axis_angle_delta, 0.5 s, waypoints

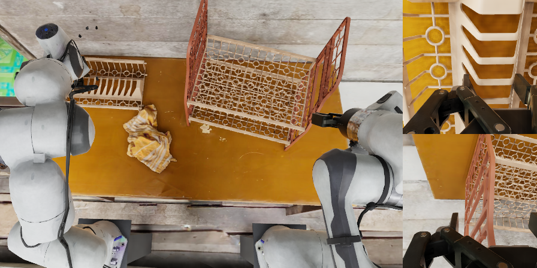R 353 -391 399, 50 -1 -87, 1 100 0, 88. L 617 460 62, 1 5 -100, 100 -1 1, 59. Camera 54 -43 1131, 31 1 -95, 3 -100 -1

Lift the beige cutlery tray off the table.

left position: 0.0 0.0 5.0; rotation: 0.04 0.60 0.80 0.9; gripper: 1.9
